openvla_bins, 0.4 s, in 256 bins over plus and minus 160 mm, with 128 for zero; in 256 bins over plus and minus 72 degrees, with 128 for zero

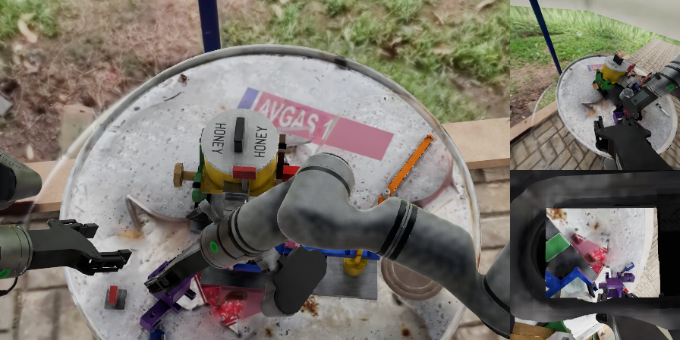R -123 143 850, -57 37 74, -55 49 -67, 38. L -191 93 783, 45 6 89, 77 48 -42, 55. Camera 846, 0 -51 -86

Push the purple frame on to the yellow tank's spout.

155 90 72 123 138 134 0 128 115 106 128 128 128 219
